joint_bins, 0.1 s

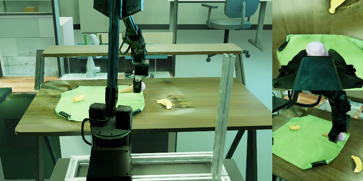R joints -14 13 23 6 40 75, 335 -75 58, 25 0 -97, -97 5 -25, 39. Camera -663 -38 445, 93 -3 -38, -3 -100 0

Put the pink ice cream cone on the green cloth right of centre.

129 133 132 129 118 128 0
